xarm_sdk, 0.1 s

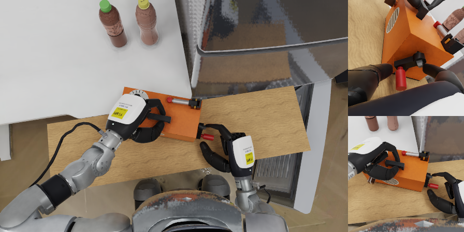R 225 -85 69, 52 79 -32, 77 -29 56, 52, tips -18 92 192, -20 156 200, -18 100 111, -38 101 108, -57 106 101. L 274 47 132, -1 -78 -63, 97 -16 19, 16, tips 10 106 187, 12 137 193, 12 102 112, 31 108 109, 50 113 101. Camera 117 22 891, 21 -1 -98, -5 -100 0
right.set_servo_cartesian([225.1, -84.8, 68.8, 119.5, -49.5, 123.1])
right.set_gripper_position(432)
right.move_thumb(-18.4, 91.5, 191.8)
right.move_index(-20.1, 156.5, 199.8)
right.move_middle(-18.2, 100.4, 110.6)
right.move_ring(-37.6, 101.2, 107.5)
right.move_little(-56.7, 105.7, 101.2)
left.set_servo_cartesian([273.9, 46.9, 132.4, 163.3, 48.8, 67.8])
left.set_gripper_position(128)
left.move_thumb(9.6, 106.3, 186.6)
left.move_index(11.6, 137.5, 192.6)
left.move_middle(12.4, 102.3, 112.4)
left.move_ring(31.4, 108.0, 109.3)
left.move_little(49.5, 113.3, 101.3)

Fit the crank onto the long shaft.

right.set_servo_cartesian([223.0, -94.7, 66.7, 120.1, -49.4, 122.2])
right.set_gripper_position(478)
right.move_thumb(-18.4, 91.6, 191.8)
right.move_middle(-18.3, 100.3, 110.8)
right.move_ring(-37.6, 101.3, 107.4)
right.move_little(-56.8, 105.6, 101.4)
left.set_servo_cartesian([272.9, 48.9, 128.6, 164.7, 48.4, 69.1])
left.set_gripper_position(0)
left.move_thumb(9.6, 106.2, 186.6)
left.move_index(11.5, 136.7, 192.3)
left.move_middle(12.3, 102.3, 112.3)
left.move_ring(31.4, 108.0, 109.2)
left.move_little(49.5, 113.3, 101.2)
